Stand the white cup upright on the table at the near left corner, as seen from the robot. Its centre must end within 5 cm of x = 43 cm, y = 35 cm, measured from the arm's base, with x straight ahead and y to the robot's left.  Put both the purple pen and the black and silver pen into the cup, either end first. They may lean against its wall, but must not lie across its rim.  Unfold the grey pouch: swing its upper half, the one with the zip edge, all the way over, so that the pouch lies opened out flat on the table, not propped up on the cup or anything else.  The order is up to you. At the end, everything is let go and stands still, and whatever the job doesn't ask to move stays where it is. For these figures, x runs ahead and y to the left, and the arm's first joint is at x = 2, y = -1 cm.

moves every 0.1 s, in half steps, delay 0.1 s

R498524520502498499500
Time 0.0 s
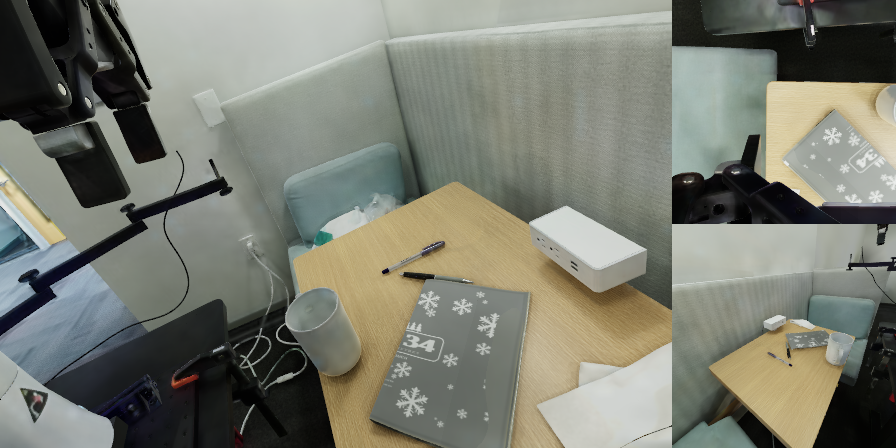C528 R462512300481598491474503596088e358419295

R498546538502496496500
R496566555503494495500
R493576568505494493500
R493580570506496492500
R493578570506496492500
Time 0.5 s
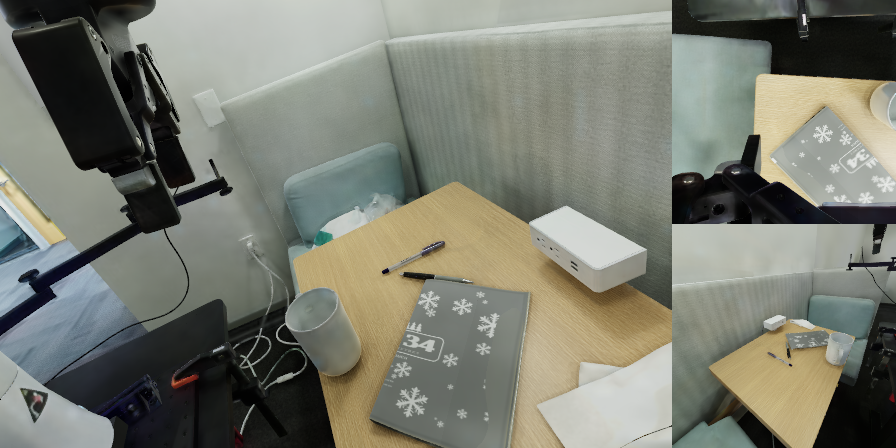C528 R462521307484598492470503595088e359419294

R493578568506496492500
R493578568506496492500
R493578565505496493500
R493580565505498493460
R493582565505498493460
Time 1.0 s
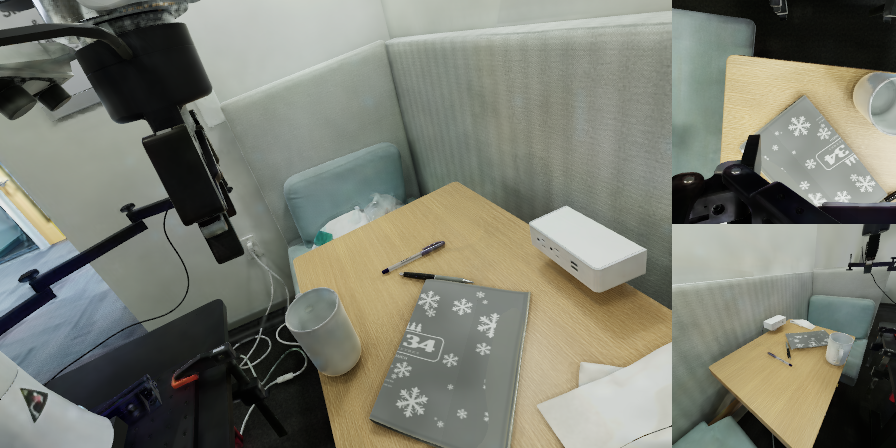C528 R461536318490599494465502594087e362418295

R494582562505498493461
R495584561506496495472
R494586559506496495482
R496586558506496495492
R494590556506498495500
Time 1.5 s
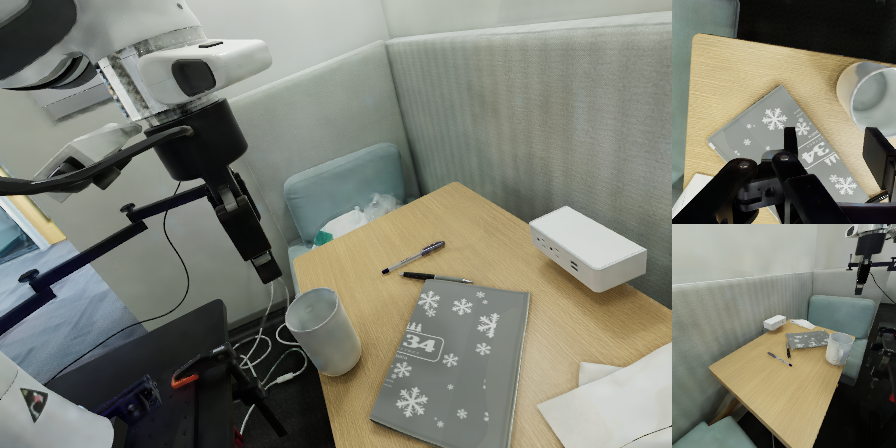C528 R460551328495600496460501592046e372416298

R496590555506498495500
R495588551505498496500
R498566538
R498558533502500499500
R500550528
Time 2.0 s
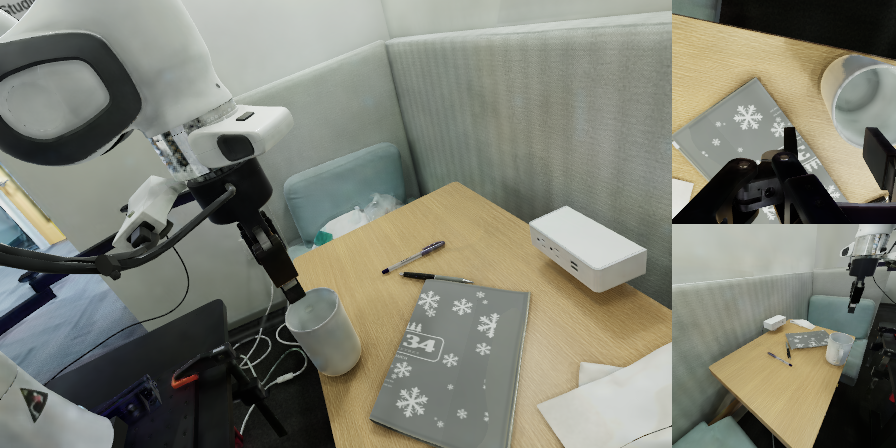C528 R459565335498600499457500590046e386416304

R502544527
R500540526
R501534523
R504528520502504499500
R506524521
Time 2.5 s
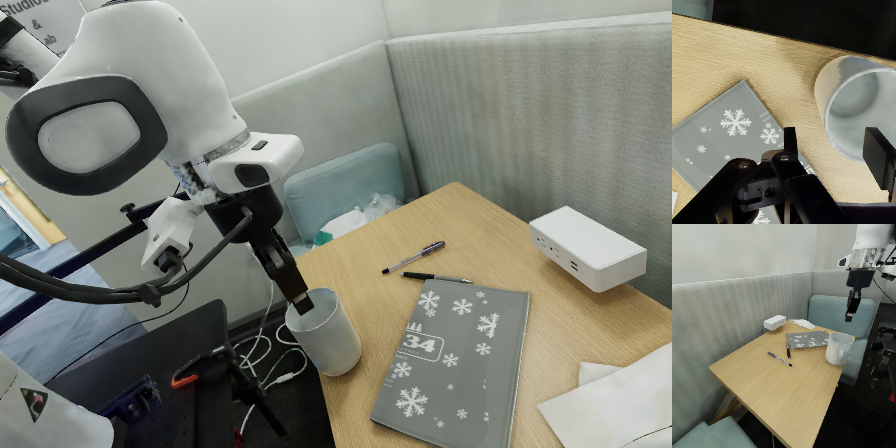C528 R458573338499600499456500590046e394417308

R506522521
R506520521
R506520521
R507514518
R507510515
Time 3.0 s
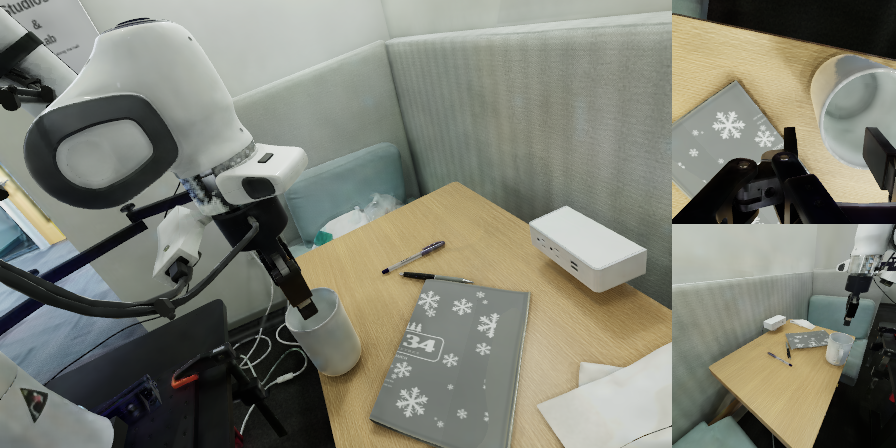C528 R458576340499600500457500590046e399418310

R507506512
R507502512
R507502512
R507500512
R505502509
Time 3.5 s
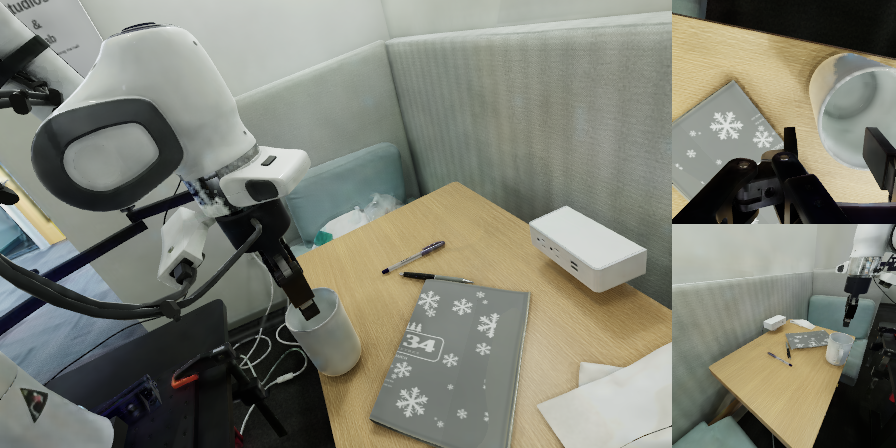C528 R458577340499600500457500590046e400418311

R504502505
hold
hold
hold
hold
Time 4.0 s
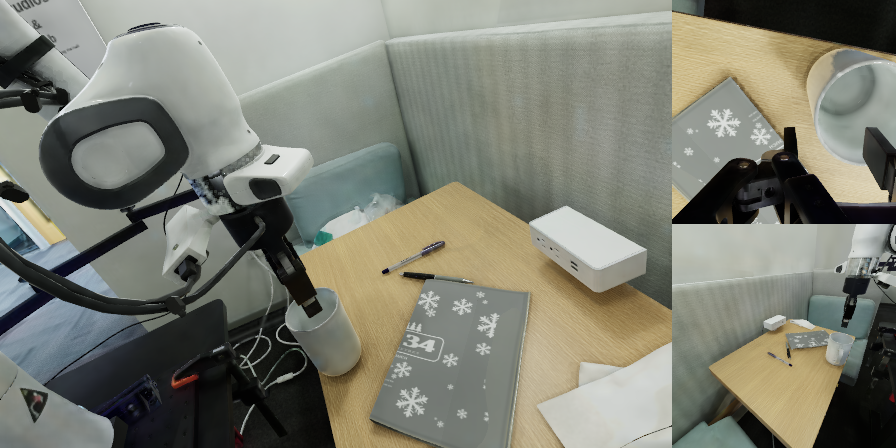C528 R459577341499600500458500591046e401419312

hold
R499524496
R498542494
R496552493
R497558490
R501552489
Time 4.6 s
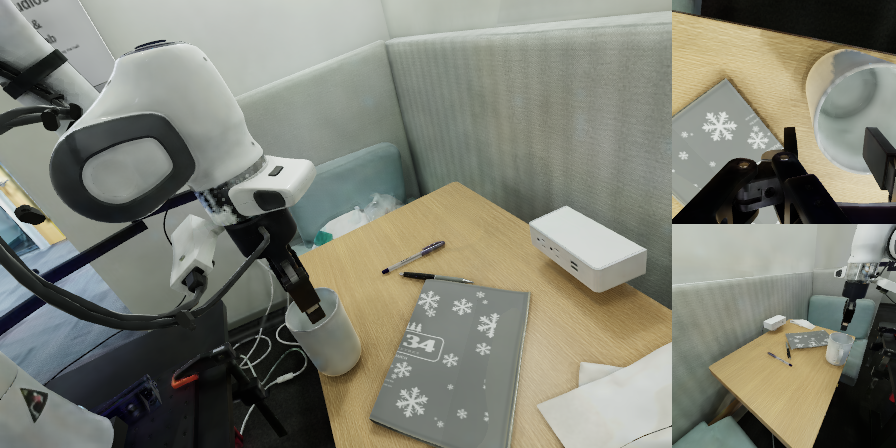C528 R458582342500600500458500591046e406420314

R504544489
R508536491
R506530492
R506522495
R506520495
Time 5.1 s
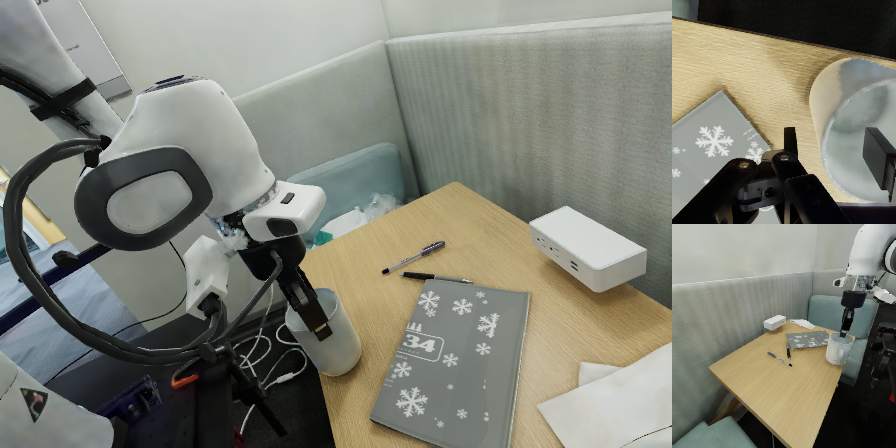C528 R458589341499600500458500591046e414424318

R505518496
R503520495
R503516495
R503512495500498500460
R503506495500498500460
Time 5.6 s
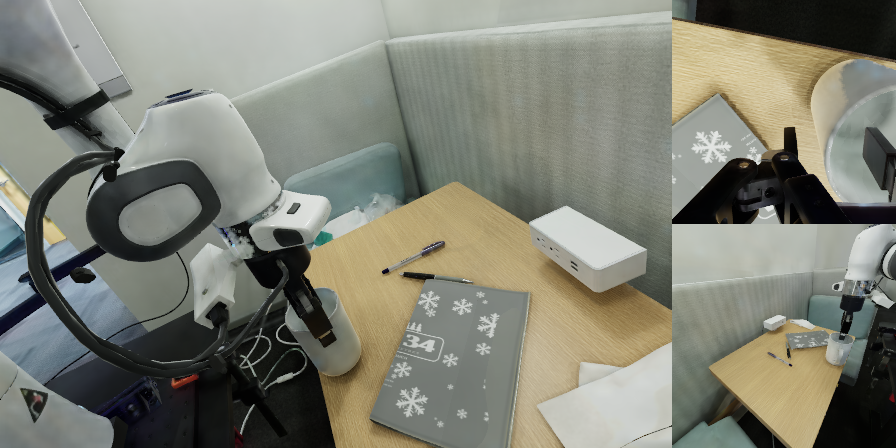C528 R458592341499600500458499591045e418426319

R505502493500498500460
R505500493499498498467
R503498495499498498478
R503500495500498500488
R499500496500500500494
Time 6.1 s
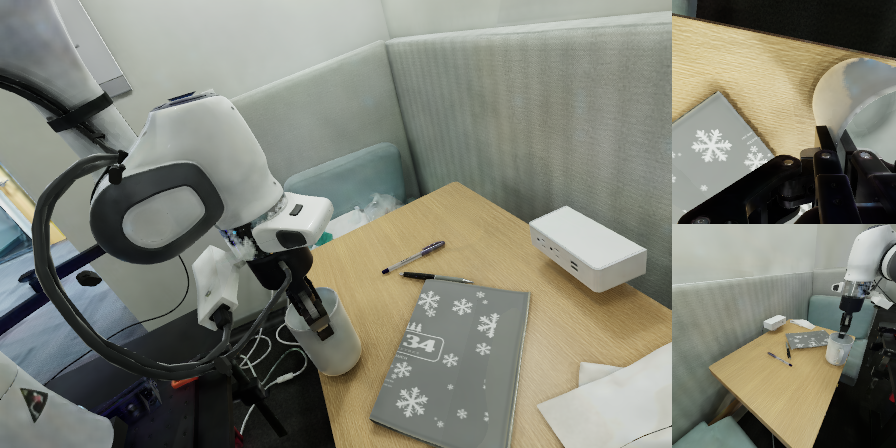C528 R459593341500600500457500590006e419427320

R498500494500500500494
R496500493500500500495
R495500494
R496500493
R495500494
R495500494
R496500493
R498500494
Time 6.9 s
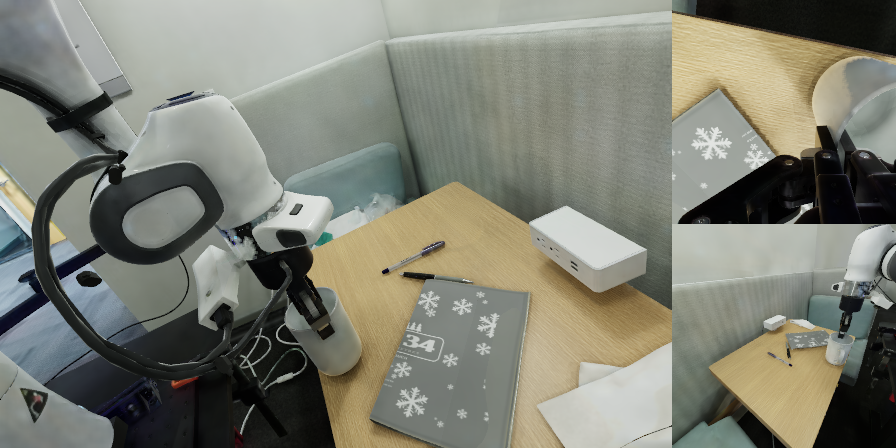C528 R459593341500600500457500590006e419427320

R498500494
R496500495
R497500497
R497500497
R497500497
R497500497
R496476498
R496452498
R493444526
R492438560
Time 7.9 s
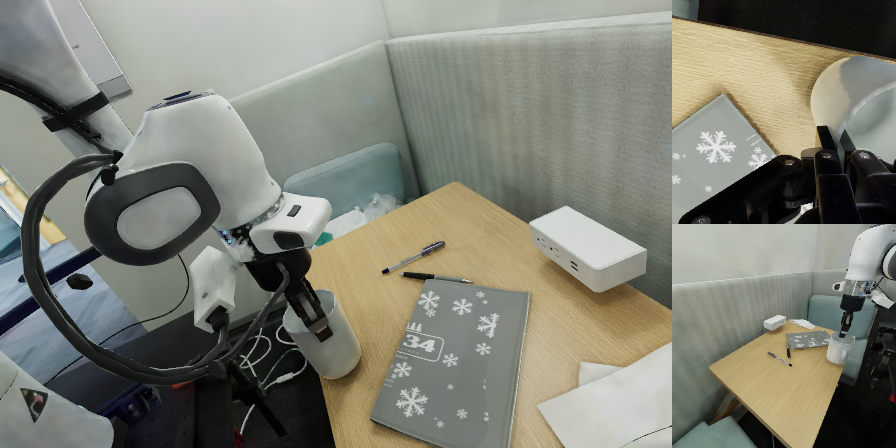C528 R458592340499600500458500591006e417426319

R496438586
R495446608
R495454617503500497495
R497462623
R503468596
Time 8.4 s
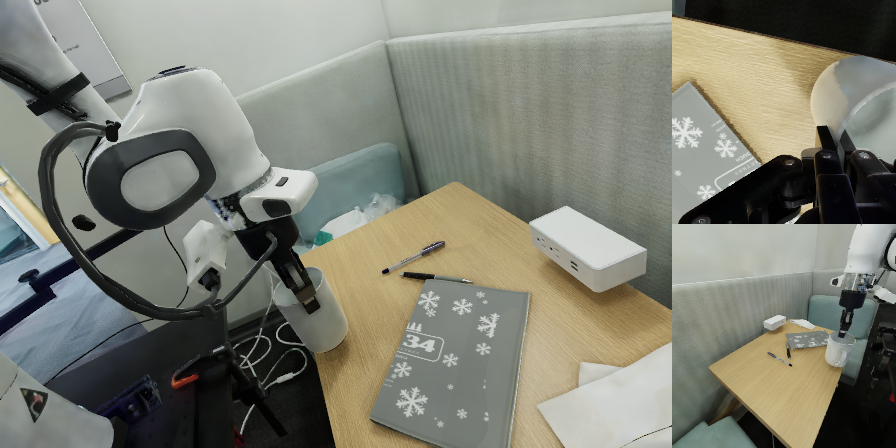C528 R455586351499600500456499590005e411423319

R504472597503504500495
R503476601
R500478617
R500482601
R498484608
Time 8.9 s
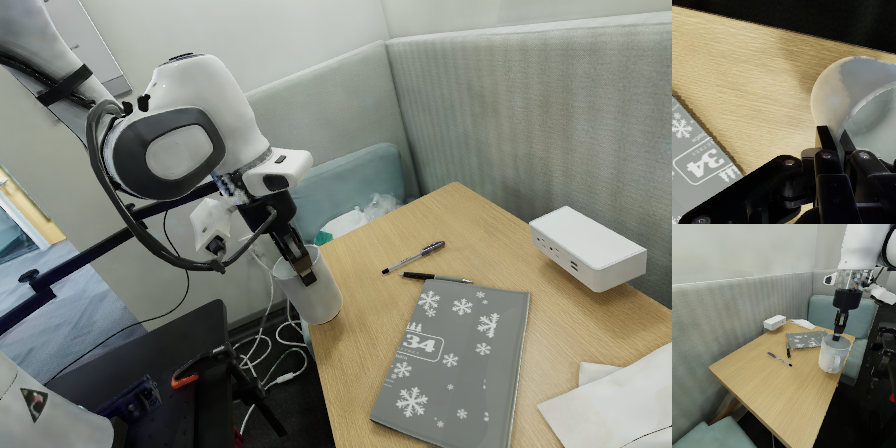C528 R454584364499600501456499590005e410423323

R497486611
R496486622
R498486602
R498486608503502500495
R496488612
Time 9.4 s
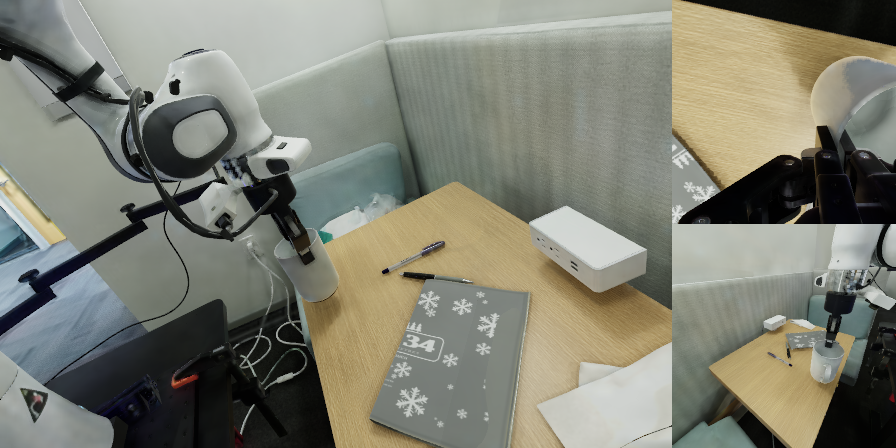C528 R453584378499600501457498590005e411425328

R495488623
R495488605
R492490610503502500495
R491494613
R489494620
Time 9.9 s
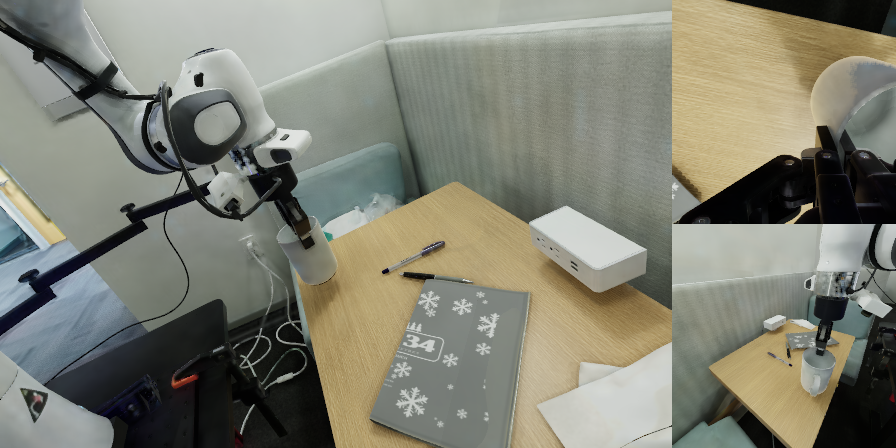C528 R451584392499600502457497590005e412428333

R491492606
R490504596
R493512583
R492516576501502502495
R494514572
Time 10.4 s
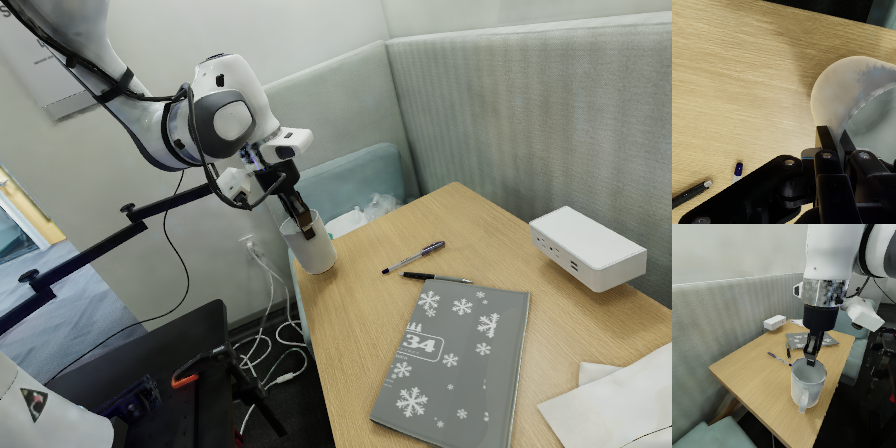C528 R450587403498600503457497590005e415432340

R496510568
R496504565
R494500562
R494494556
R495494551
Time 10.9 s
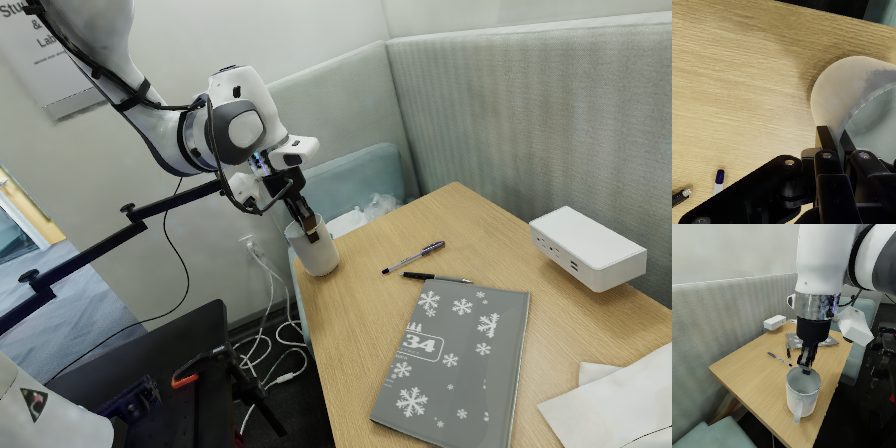C528 R450592407497600502457497590005e417436344

R497496547
R496500542
R494500541
R494500541
R494500541
R494500541
R493500536
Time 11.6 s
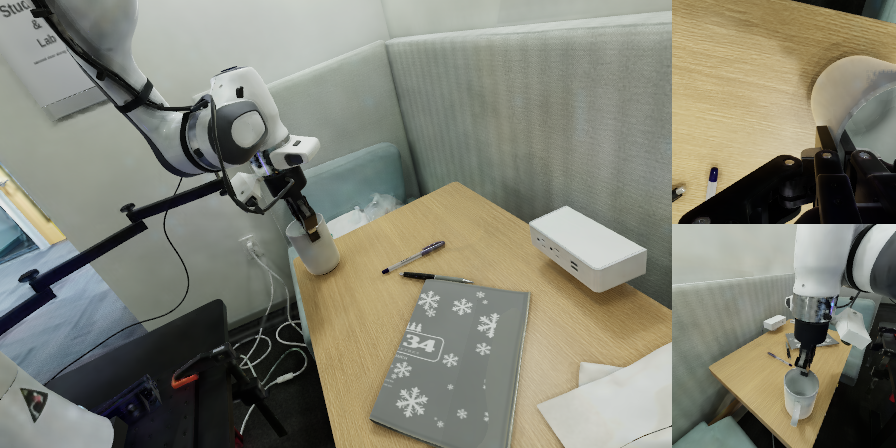C528 R450593409498600502457497590006e418437345

R493500526
R494500512
hold
R499500493
R499500493
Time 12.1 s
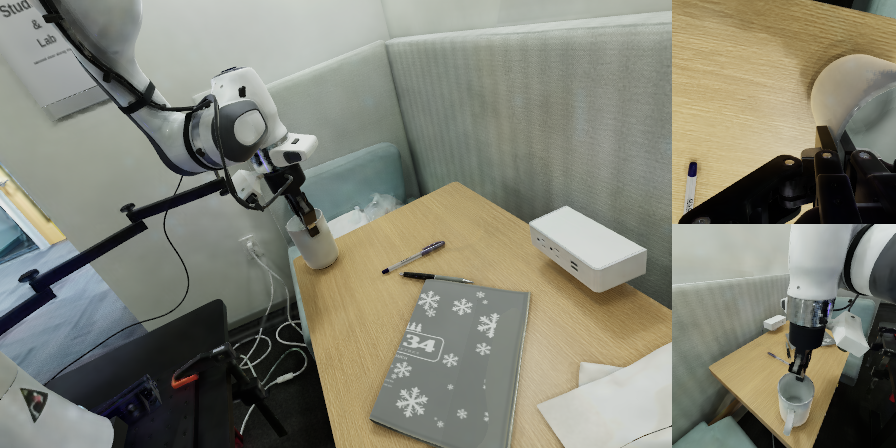C528 R449593414498600504458496590005e417439347

R499500493
R499500493
R499500493
R499500493
R499500493
R499500493
R499500493
R499500493
R499500493
R499498493498500501533
R499496493498500501533
R501494494500500500531
R501490502503500500521
R504446502503502500511
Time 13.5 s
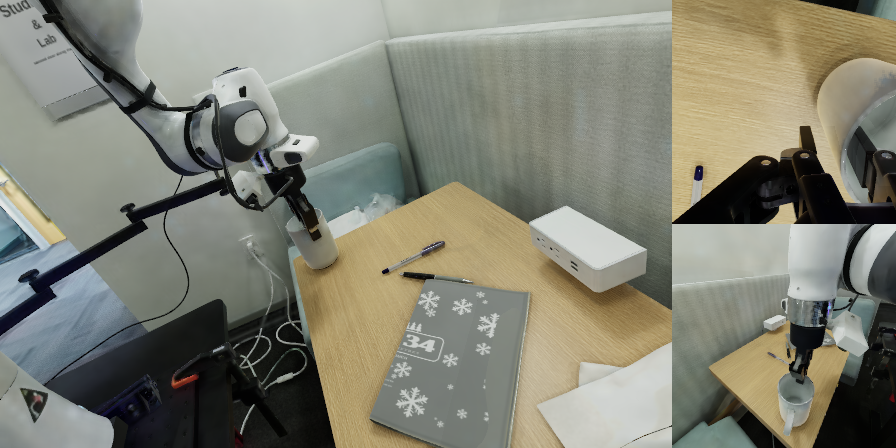C528 R449593413498600502458497591032e417438347

R509406498503504500500
R531404485503518500500
R551418471503530500500
R547444466503530500500
R553476457502534499500
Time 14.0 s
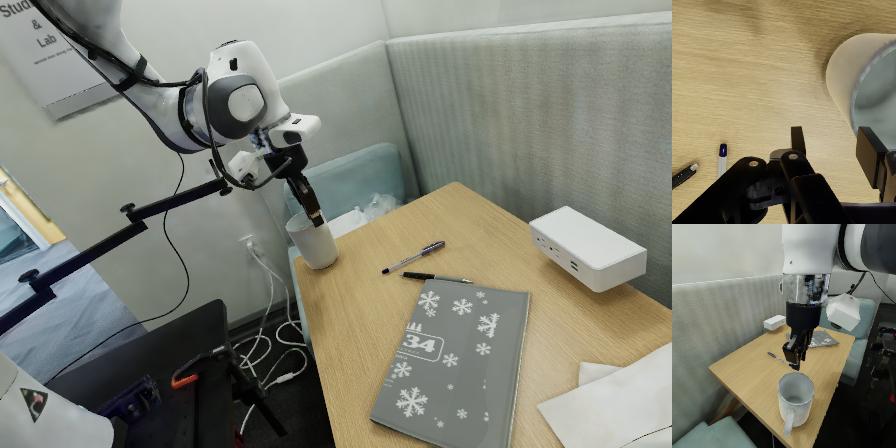C528 R456584410498600502466498594038e415434342

R557494456502540499500
R546500465503536500500
R552506468503538500500
R558514470503540500500
R553516477503536500500
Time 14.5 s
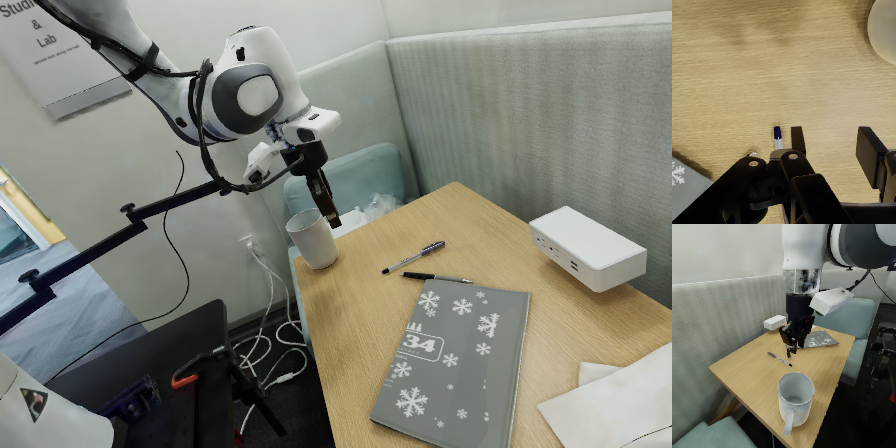C528 R467583401498600501488499599038e417433339

R562526481504538499492
R569532483503542497492
R562530491505536496494
R565538491505538496500
R569546490505542496500
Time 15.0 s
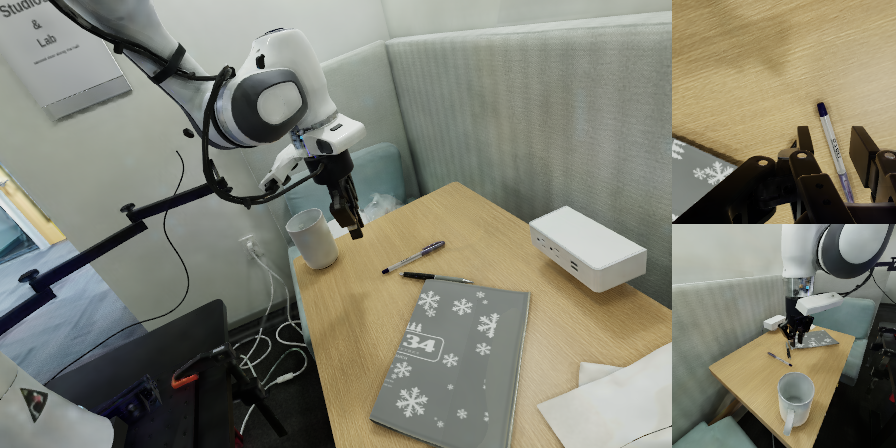C528 R476588392498600499512501599030e422436340

R563542495505536496500
R565550494505538496500
R561554496506538495500
R557552500506536495500
R548552505506530495500
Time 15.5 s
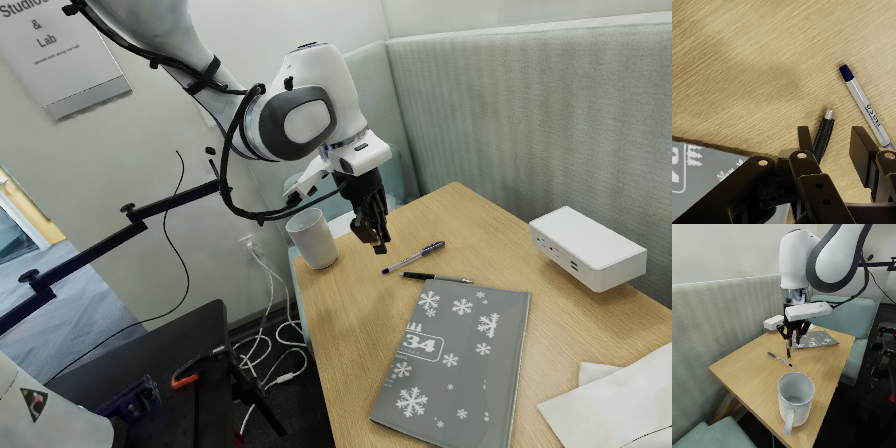C528 R486597386498600498535503594030e427443342

R540546511506524495500
R533540515506518495500
R528534518506516495500
R525526518506512495500
R525522518506512495500
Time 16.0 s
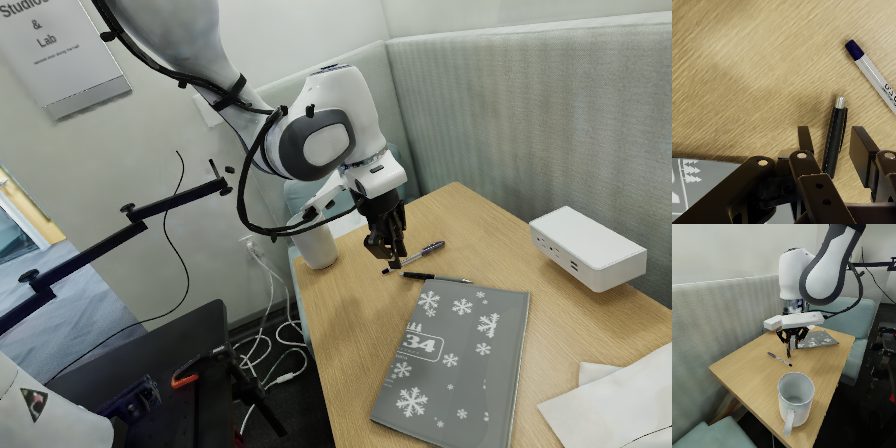C528 R489605384497600498546503588030e432449345

R524518517505510493500
R525518515505510493500
R523518515505510493500
R521514516506508495500
R518508519506506495500
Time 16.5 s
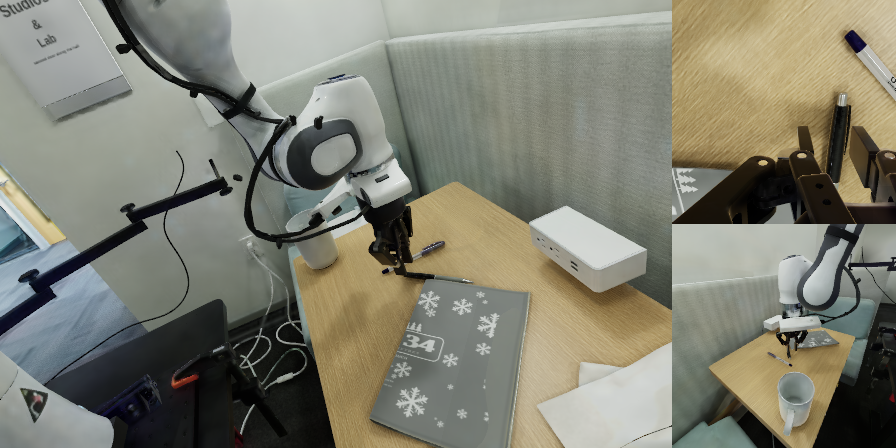C528 R491609384498600498551503586030e434452346

R518502519506504495500
R518498519506504495500
R517498517506504495500
R515498519506504495500
R513500515
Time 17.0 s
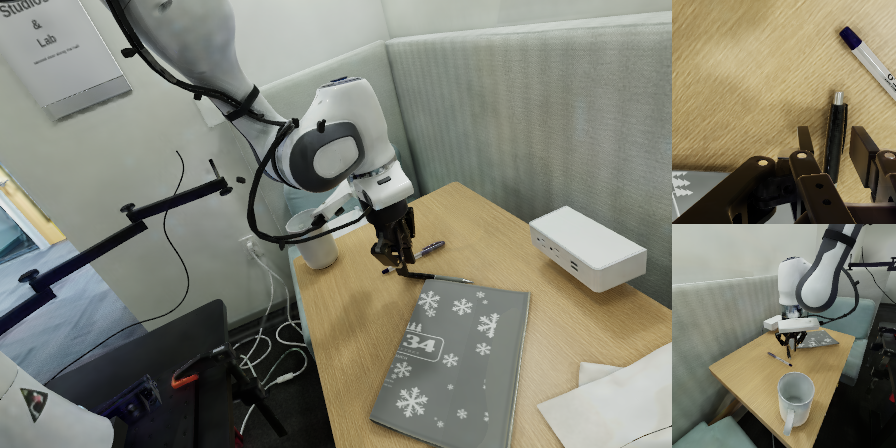C528 R492610384498600499552502585030e434453347

R506500511
R501500507
R499500506
R498500504
hold
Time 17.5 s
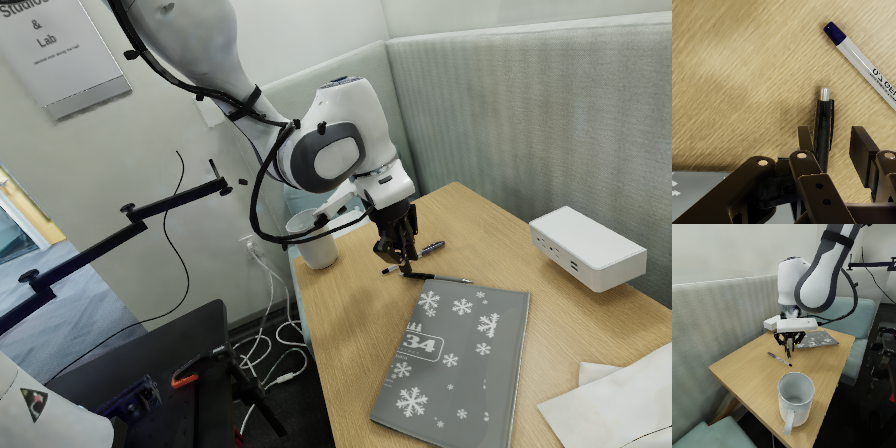C528 R493610386500600501553499585030e434454347

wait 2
R500506500
R503510500
R504514502
R505518503
R507520505
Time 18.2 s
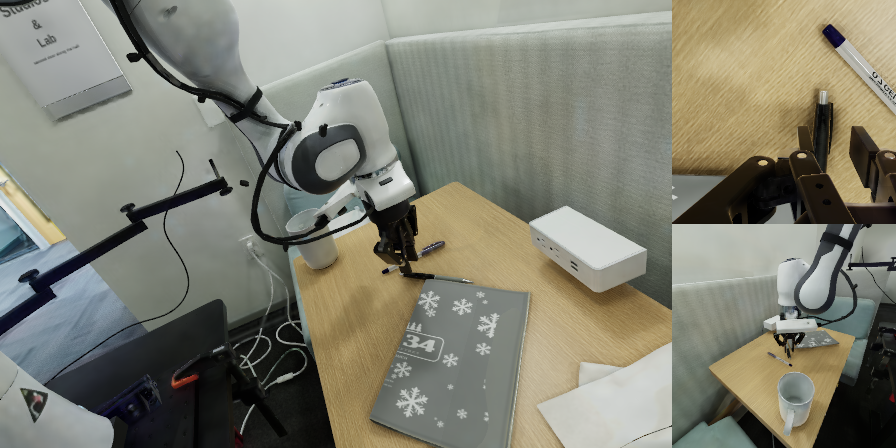C528 R493611386500600501553500585030e435455347

R507518505
R507518502
R504518502
R504518502
R503518500
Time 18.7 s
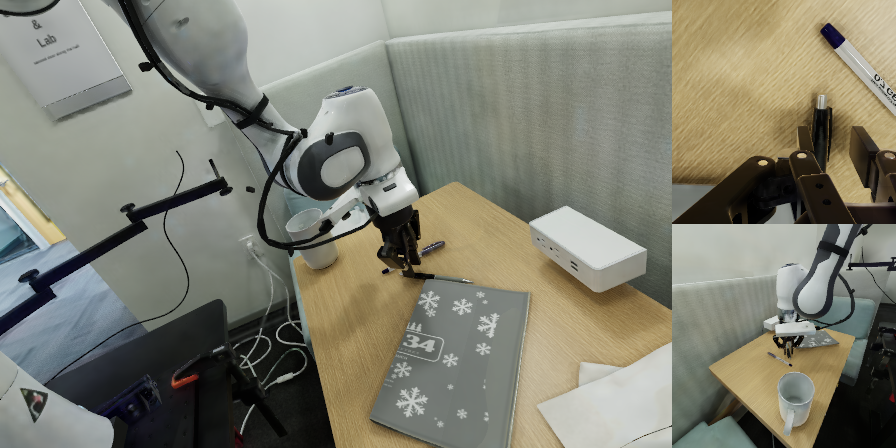C528 R494614387500600501553500585030e436457349

R503518500
R503518500
R503516500
R503516500
R503514500
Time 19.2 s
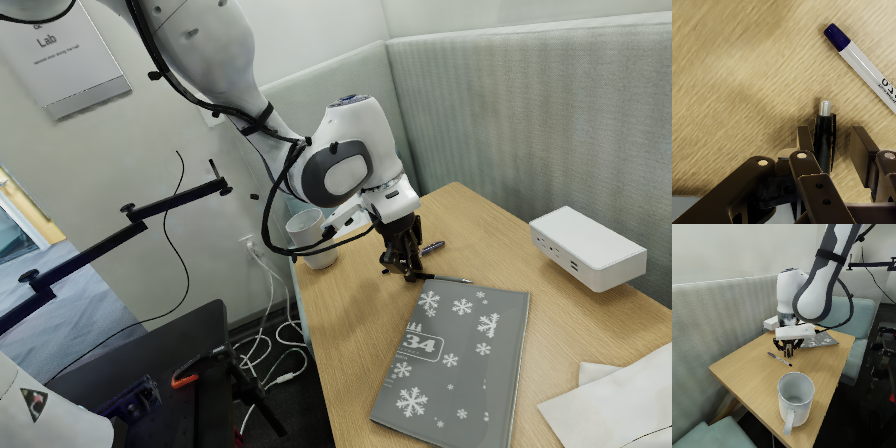C528 R494617387500600500553500585030e437460349

R503514500
R503516500
R503520500
R503524500
R503528500
R500500500
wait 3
R500500500500500500488
R500500500500500500488
R499498498500500500491
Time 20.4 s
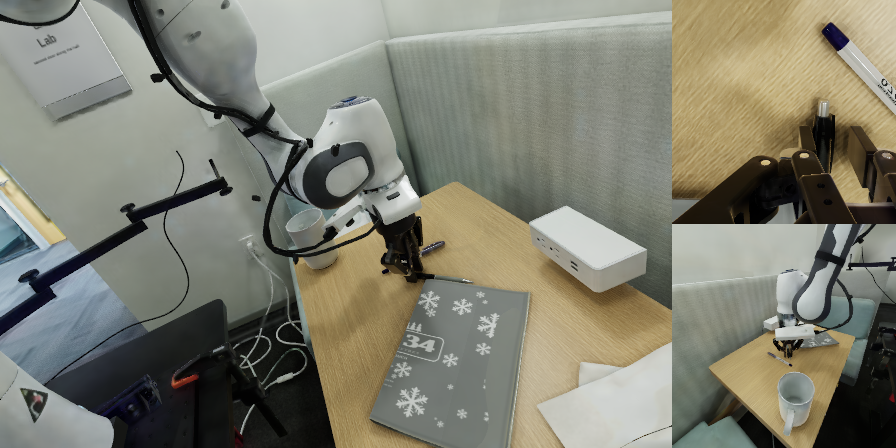C528 R494618387500600501553499585023e437460349

R496494495
R496494495
R496494495
R496494495
R496494495
R496494495
R496494495
R496494495500500500482
R496494495500500500482
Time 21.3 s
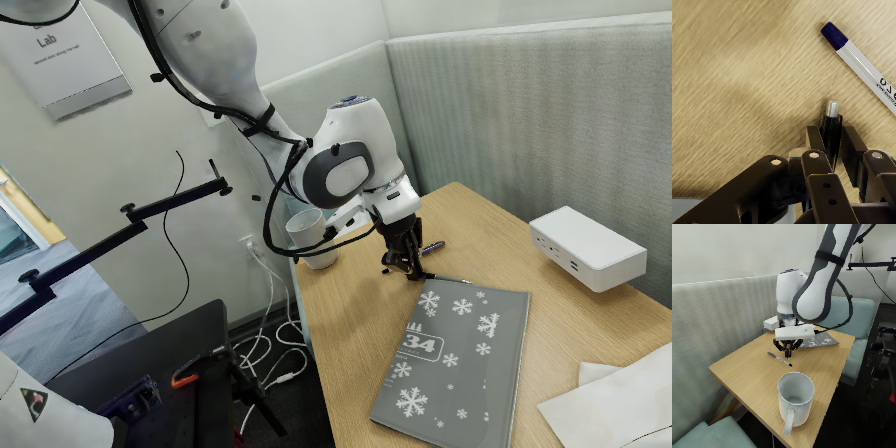C528 R494618387500600501553499585017e437460349

R497494497500500500485
R496496498500500500489
R497496500500500500489
R500496500500500500489
hold
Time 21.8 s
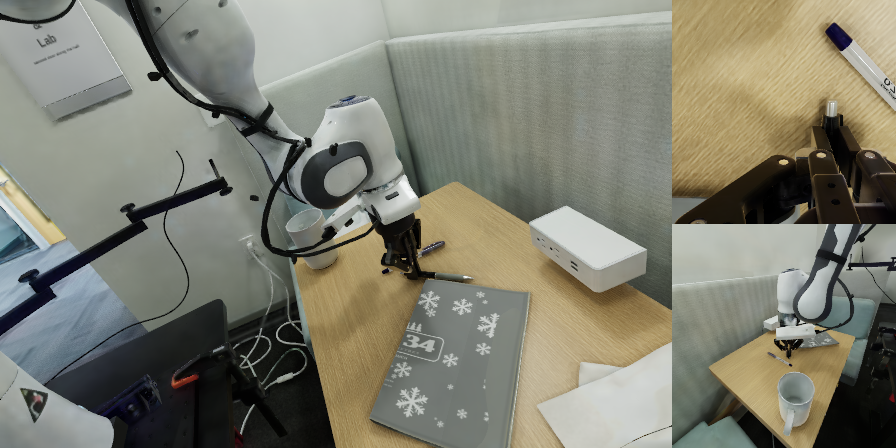C528 R494617386500600501554499584011e437459349

hold
hold
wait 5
R500470500
R500440500
R473406517506498511490
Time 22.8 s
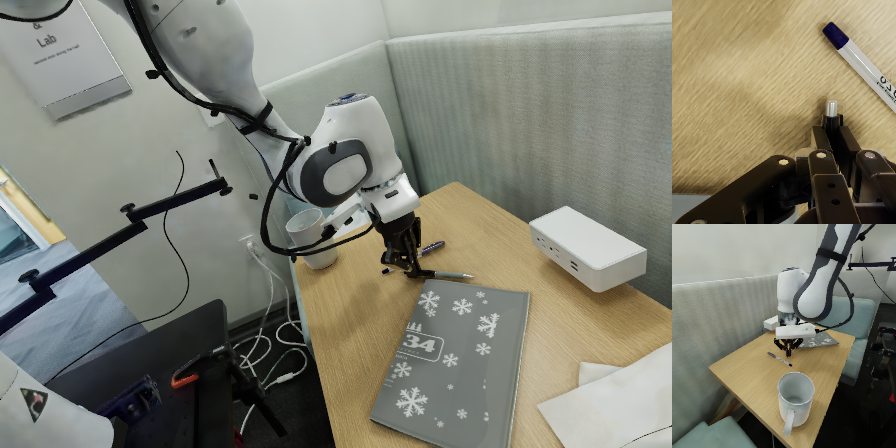C528 R494616387500600501554499584011e436458348

R443384531509498521490
R419370546514498530490
R408366549518496534490
R407368547519496536490
R409370543519496536490
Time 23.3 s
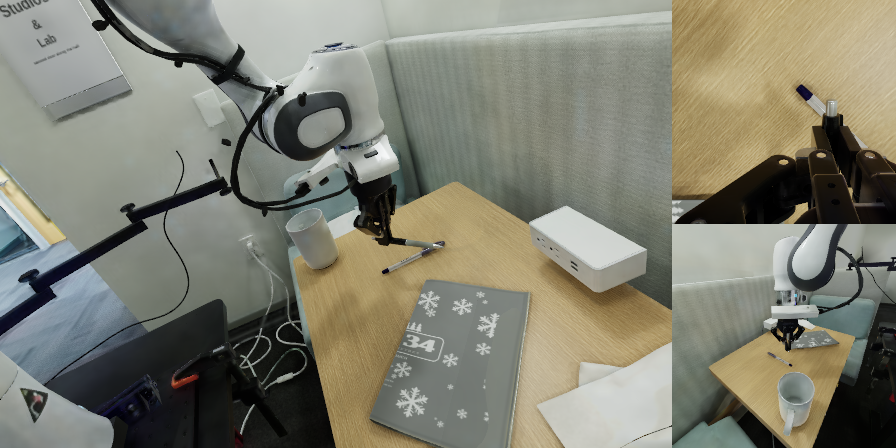C528 R484596396487599509554499584011e431445341

R410374542519496536490
R412376544519496536490
R414378547521496535490
R416378548521496535490
R416380548521496535490
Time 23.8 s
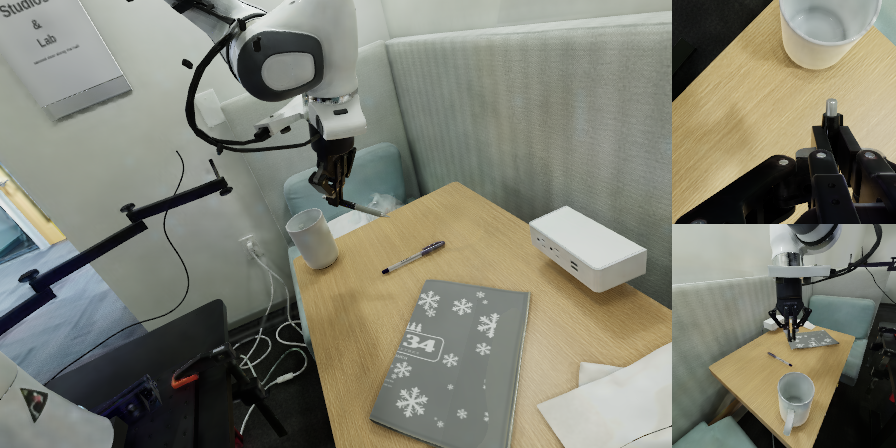C528 R467572406465591522553500585011e424434332

R417380550520496538490
R416384555522498539490
R417386560523498541490
R424410562522498536490
R432430558519498533490
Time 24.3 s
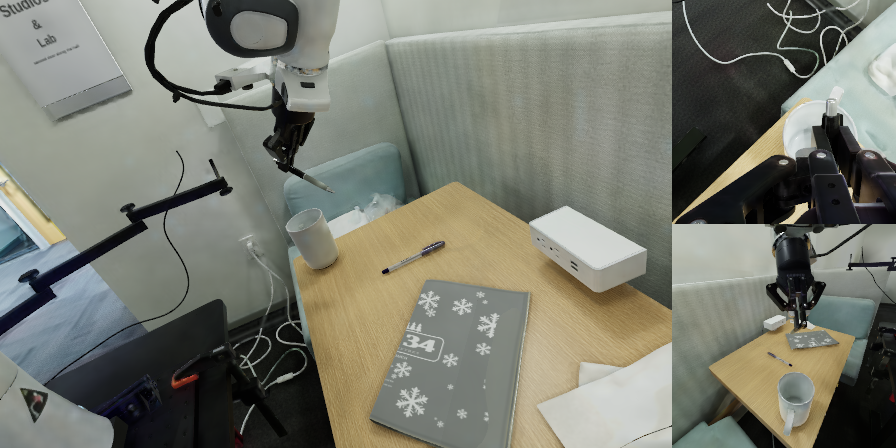C528 R449550417444576533551500586011e418428328

R436448555518498532490
R459468539513498523490
R465500536513498525490
R465530539517498530490
R466544541517498533490
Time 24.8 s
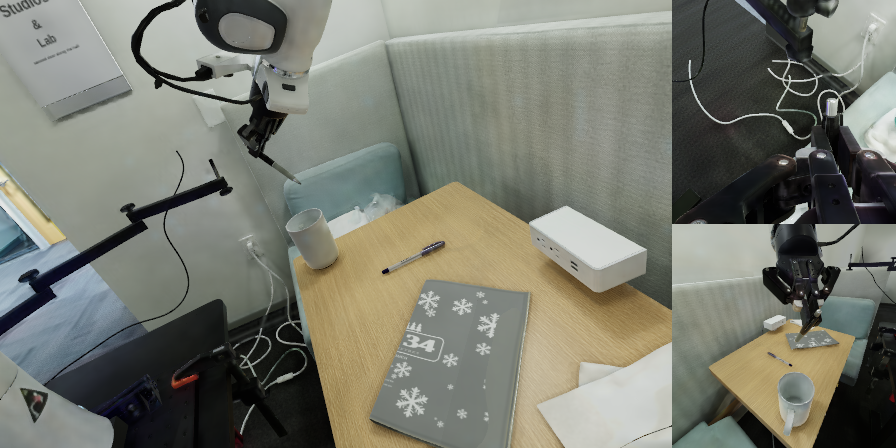C528 R436542426432562540550499586011e418429328

R487568529517498533490
R510582518517498533490
R524592511518500534490
R529572510514500527490
R535576508512500524490
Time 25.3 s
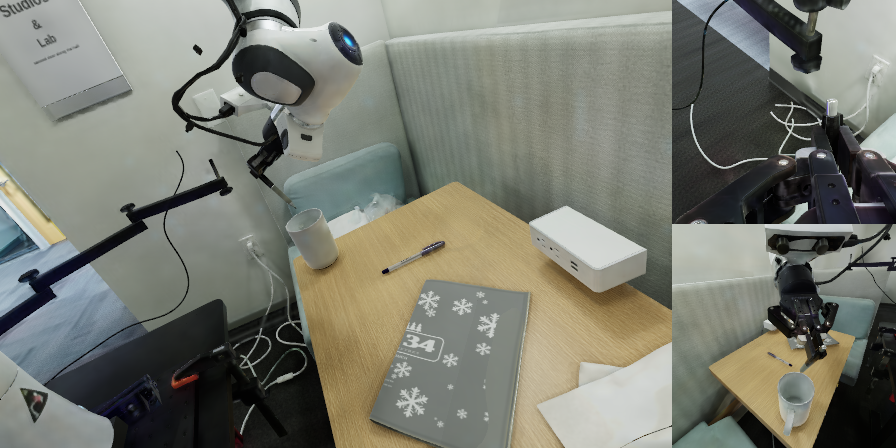C528 R432554427423545544549500587011e429438332

R536578507510500518490
R535580505508500516490
R534586501506498513490
R531584500503498510490
R528578500502496506490
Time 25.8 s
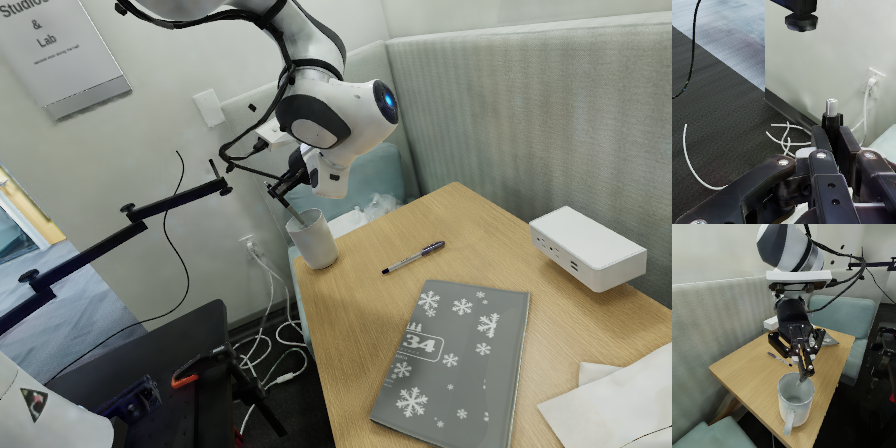C528 R435567427420536548551499586011e440451334

R524568498
R520552496
R519548495497494503490
R516544492496494501490
R514542491496494501490
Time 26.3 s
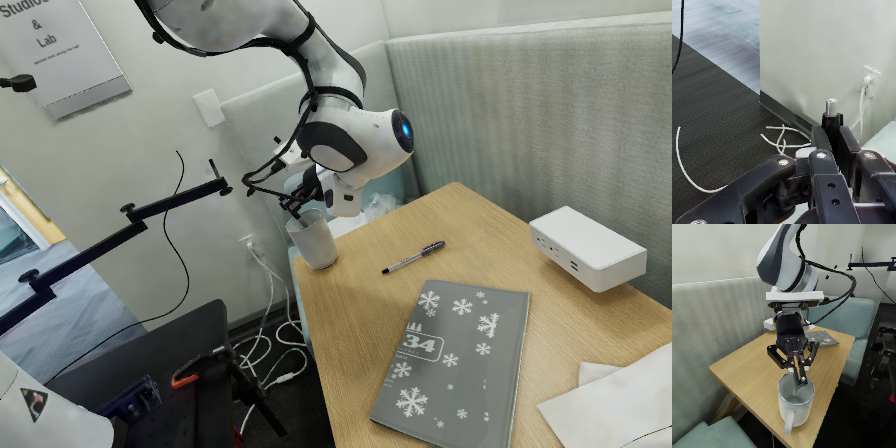C528 R438576427419533549552499586011e445459336

R512542490497494500490
R511542491496494498490
R511544491496492498490
R511544491494492499490
R512540493494494499490
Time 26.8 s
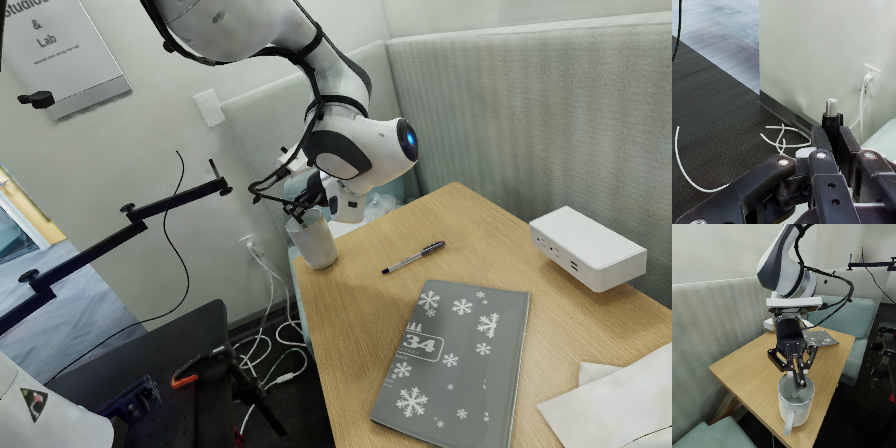C528 R438579427419532549552499586011e446462336

R512536493494494499490
R509530492496494498490
R509528492496494498490
R509526492496494498490
R509526492496494498490
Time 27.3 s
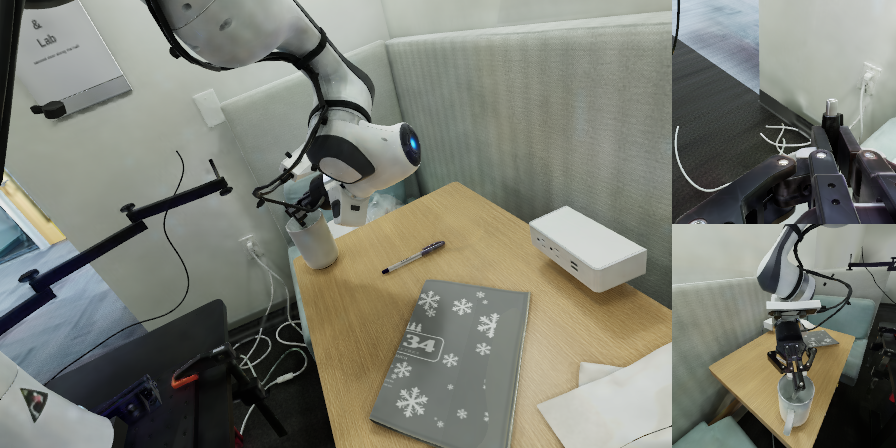C528 R438581427419532549552499586011e447464337

R508522494494494499490
R503516497496496501490
R500506500
hold
R500496500
